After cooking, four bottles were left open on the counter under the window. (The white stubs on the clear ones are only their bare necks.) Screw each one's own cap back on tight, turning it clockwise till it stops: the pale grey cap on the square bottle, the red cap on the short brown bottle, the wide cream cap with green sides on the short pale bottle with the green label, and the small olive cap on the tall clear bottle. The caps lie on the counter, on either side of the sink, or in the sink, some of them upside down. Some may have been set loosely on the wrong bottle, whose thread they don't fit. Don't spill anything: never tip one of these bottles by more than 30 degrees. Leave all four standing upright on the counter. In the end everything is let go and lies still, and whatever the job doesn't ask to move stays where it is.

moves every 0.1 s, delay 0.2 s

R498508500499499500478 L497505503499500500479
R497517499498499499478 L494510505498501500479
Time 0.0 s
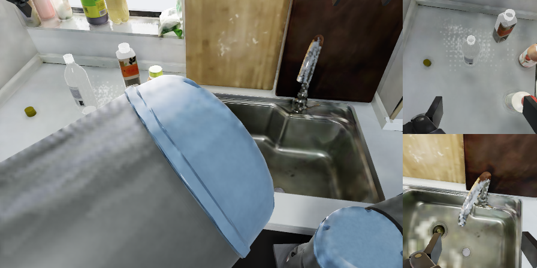C547 R572557391499586550600501501087 L403560387499588548600500503088

R492537498496497498479 L486521511495502501480
R490550497495496498494 L481529515493503501500
R486565496493495497500 L476538521491504501500
R485570496492495497500 L474541522491504501500
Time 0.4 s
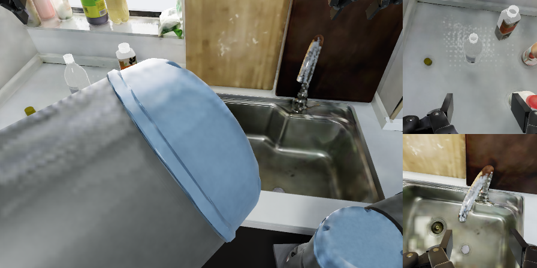C547 R569569391499588547600499504065 L399566390499590543600500501067

R483574496492494495500 L473543523490504502500
R483574496493493494500 L473544523490504503500
R480574496493492491500 L475544524489504503500
R480573496493492490500 L475543524490503503500
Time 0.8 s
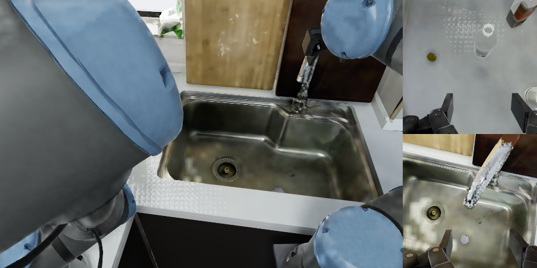C547 R565591389501592539599495510065 L391579397500594534600502497067

R479573496493491489500 L475542525489503503500
R481573495493491490500 L474542525490503504500
R482573495493492490500 L474542525490504504500
R484573494492494491500 L474542523491503503500
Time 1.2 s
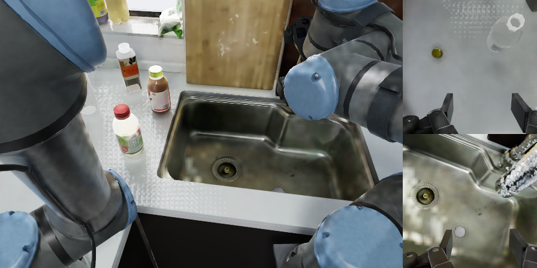C547 R556621387510595531596483524065 L380597407497598519600505491067

R487573492492496494500 L473542523491504502500
R490573490491497496500 L472542523491504501500
R497571487491501500500 L471542522493504500500
R502569486491504503500 L470542521494504499500
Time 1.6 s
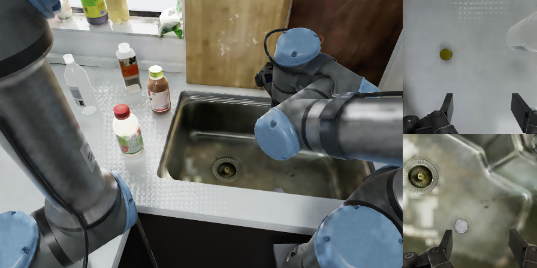C547 R552647385516596522592477531065 L370612415495600508599506486067

R511566483491509507500 L469542520496504498500
R516563482491511510500 L468542520496505498500
R520558481491513511500 L470542516497504497500
R521555482492514512500 L473542514498504497500
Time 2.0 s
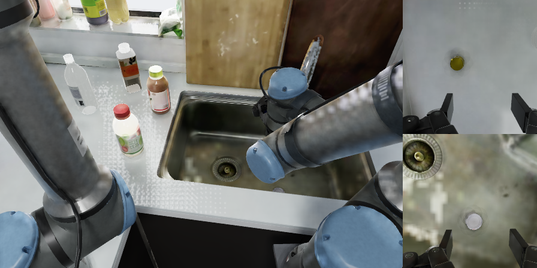C547 R554671379511599510596487525065 L359627422497600502598503481067

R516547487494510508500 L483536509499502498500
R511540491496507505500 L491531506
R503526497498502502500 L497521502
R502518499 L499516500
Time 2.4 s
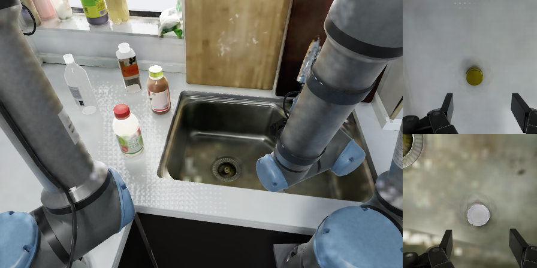C547 R560689374501600501599499513065 L352640425500600500597500477067

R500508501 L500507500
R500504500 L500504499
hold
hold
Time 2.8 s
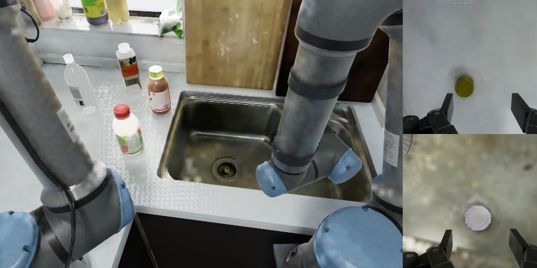C547 R561694374500600500599500512065 L352644426500600500597500477067

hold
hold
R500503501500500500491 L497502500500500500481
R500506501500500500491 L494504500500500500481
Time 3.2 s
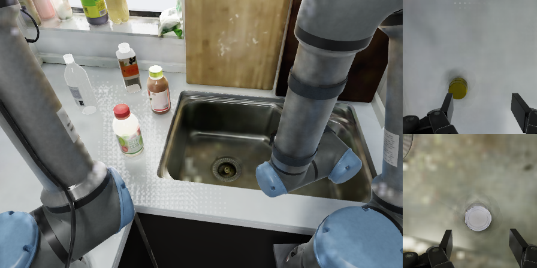C547 R561694374500600500599500512065 L352644425500600500597500477067

R499513502500500500491 L488508500500500500482
R499518502 L483511500
R499524502 L481514499
R500526502 L482515499
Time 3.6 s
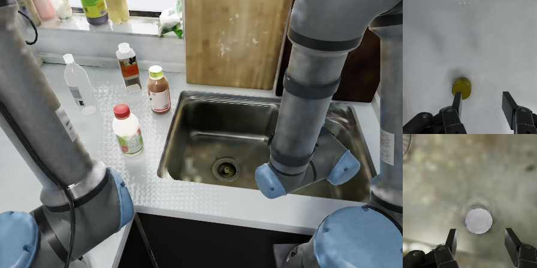C547 R560697374500600500599500512056 L349647425500600500597500477048

R500524501 L487516500
R500521501 L491516501
R500515500 L496516501
R500511500 L499517500
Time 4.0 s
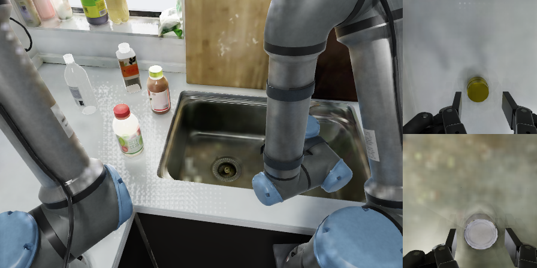C547 R560706375500600500599500512056 L343652425500600500597500477048

R500505500 L500515500
L500513500
L500509500
L500507500
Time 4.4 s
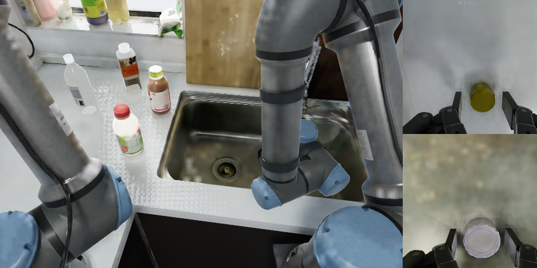C547 R560709375500600500599500512056 L343658425500600500597500477048

R500500500500500500460 L500504500500500499460
R500500500500500500460 L500502500500500499460
R500500500500500500460 L501500500500500500460
R500500500500500500460 L500499500500500500470
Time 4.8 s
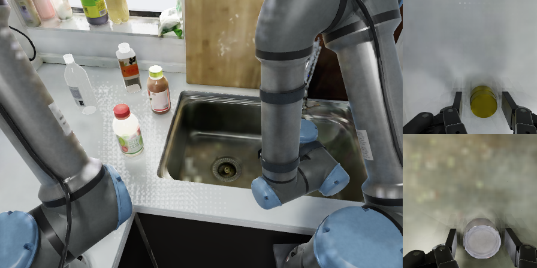C547 R560709375500600500599500512041 L343660425500600500597500477031

R500500500500500500460 L500499500500500500470
R500500500500500500460 L500499500500500500470
R500500500500500500460
hold
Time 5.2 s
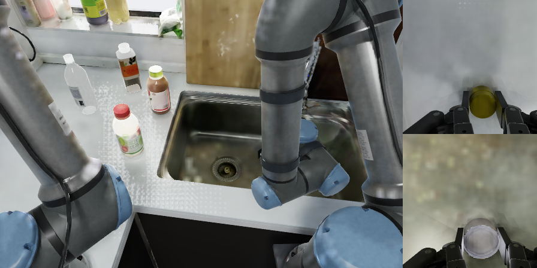C547 R560709375500600500599500512040 L343660424500600500597500477031

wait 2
R500497500 L500495501
R500495500 L500491501
R500489500 L501479501
R500486500 L502469500
R500478500 L519458495497508500490
R500473500 L536455490494515500490
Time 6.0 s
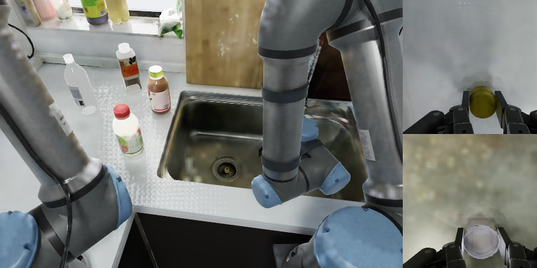C547 R560706375500600500599500512040 L343654425500600500597500477031

R497463501501499501490 L553458477495522501490
R494458502502499502490 L556464467498523502490
R485456506504496505490 L559475455502524502490
R478457510506495507490 L558481454505523501490
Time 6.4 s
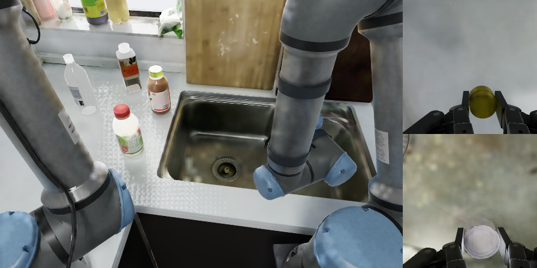C547 R559694375499600501599501513040 L359639418499600495590499457031

R467459514509492511490 L559494452506522500490
R462460516510491512490 L561502454505522500490
R459462517511490513490 L562522462502520500490
R460463517512491512490 L561535469500517498490
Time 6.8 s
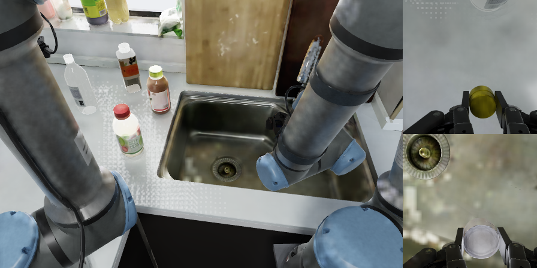C547 R549679379486599510597511521039 L381635401497600501574503433031

R460463518513491512490 L548546481498512497490
R461463517513491512490 L536545487498509497490
R461463517513491512490 L519537495498505499490
R460462518513492512490 L511529497
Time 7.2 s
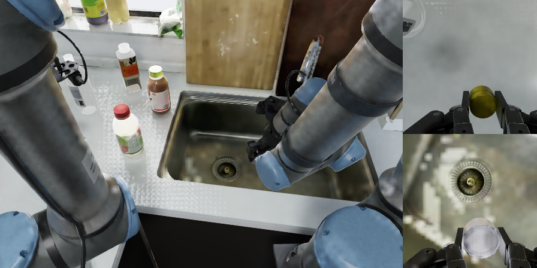C547 R536667385472594520592520533039 L398647393499600501562502422031

R460463518514492511490 L502519499
R460462518514492511490 L501516499
R460463517515492510490 L500510499
R460463517514493510490 L500508499
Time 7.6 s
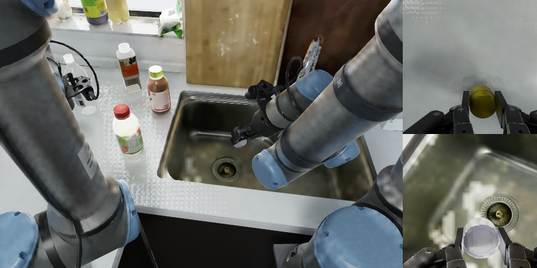C547 R520652391454583532583527548039 L402657393500600500560500420031

R460464517515493510490 L500504499
R461464518515493510490 L500503499
R461464517516493509490 L500501500500500499522
R461463517515494509490 L500501500500500499522
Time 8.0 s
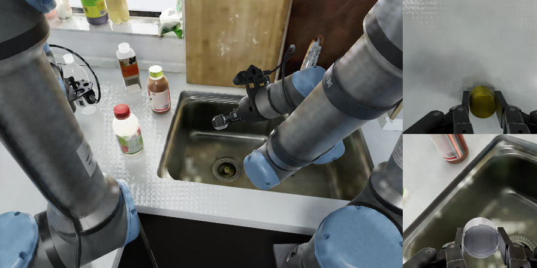C547 R505639397441569542575528560039 L402659392500600500560500420031

R461463517516495509490 L500501500500500500522
R461464517516495509490 L500501499500500500515
R462464517517496509490 L500497499
R462464517516496508490 L501493499
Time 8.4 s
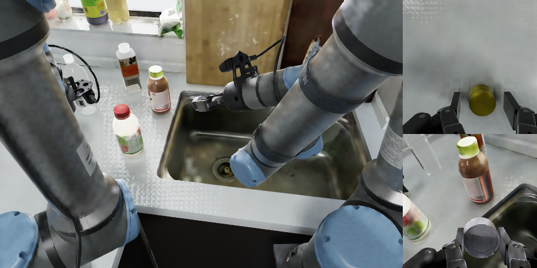C547 R491626403430552549567523570039 L401659393500600500560501420052

R461463517517496508490 L501480500
R461463517517496508490 L500471501
R461463517517497509490 L506458502497498496500
R461463517517498509490 L511453503493496491500
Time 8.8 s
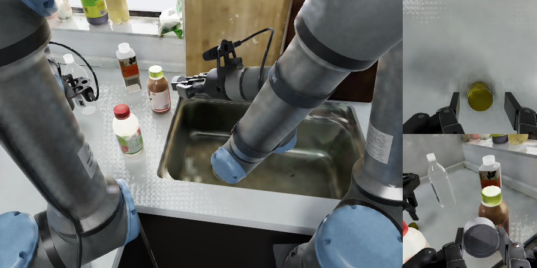C547 R479614408424536554562516577039 L402655392500600500560500420053

R461464517517498508490 L519448505489494485500
R462464517517499508490 L522449506487493483500
R465466516516499507490 L524450508485493481514
R467468514515500507490 L524451510484493481514
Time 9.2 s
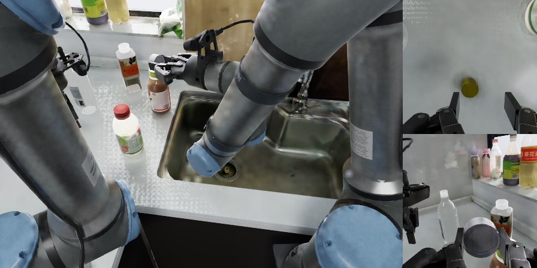C547 R463599415419513557558505581039 L407636394516598490563482424053

R473474512513500505490 L524451512483495480513
R478479509510500505490 L524451514483495479500
R485486507507500503490 L524452517482496478500
R489490505505500502490 L524453519482497478500
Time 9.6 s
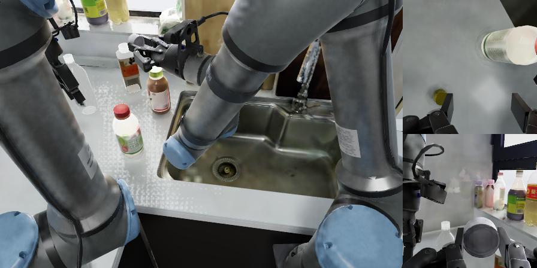C547 R452589419418497558558496582039 L416618398541587473560452436067

R495495503 L523456522481498479500
R498497501 L524457524481498478500
L525463529480498478500
L526466531480499477500
